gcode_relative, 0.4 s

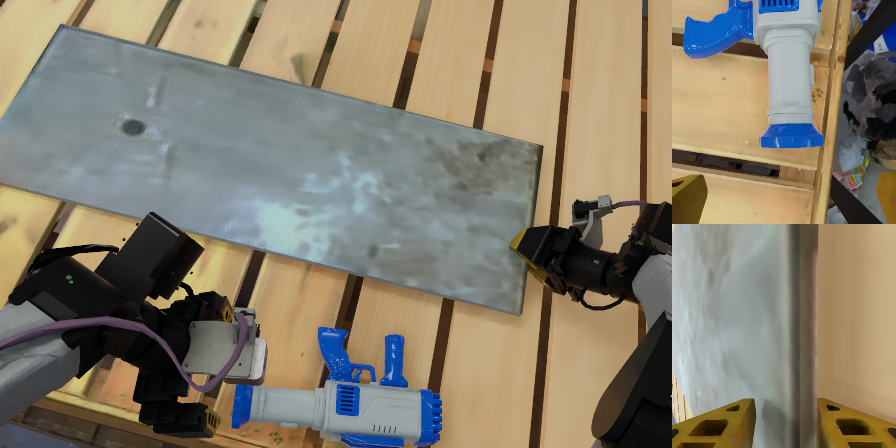R 509 -247 29, 35 73 -59, -1 -62 -78, 29. L 197 100 125, 7 -52 -85, -99 -16 1, 88. Camera 9 -1 858, 49 2 -87, 23 -97 10

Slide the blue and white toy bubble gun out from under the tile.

T1 G91 G1 X-1.8 Y-22.0 Z9.9 A0.2 B0.5 C1.0 S28.8
T2 G91 G1 X0.1 Y0.0 Z0.3 A0.0 B0.0 C0.0 S88.5
